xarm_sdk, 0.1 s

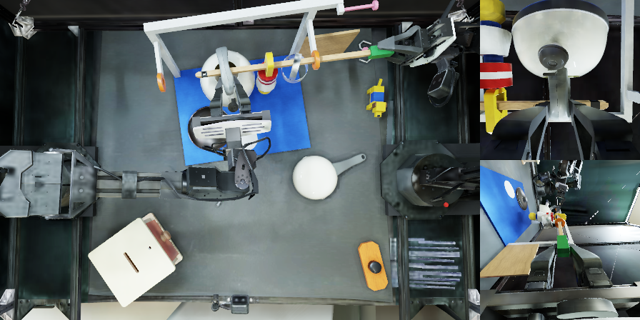R 270 -288 227, -15 99 1, 1 -1 100, 20. L 202 19 225, 94 10 -31, -10 99 1, 19. Camera 3 -10 870, 6 1 -100, 0 -100 -1
right.set_servo_cartesian([270.1, -288.1, 227.0, 89.5, -0.5, -171.6])
right.set_gripper_position(268)
left.set_servo_cartesian([201.5, 19.4, 225.4, 177.8, 71.9, -176.2])
left.set_gripper_position(259)

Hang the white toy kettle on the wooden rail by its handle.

right.set_servo_cartesian([270.2, -288.1, 226.8, 89.5, -0.5, -171.6])
right.set_gripper_position(101)
left.set_servo_cartesian([200.6, 18.6, 218.7, 176.5, 71.1, -177.4])
left.set_gripper_position(511)
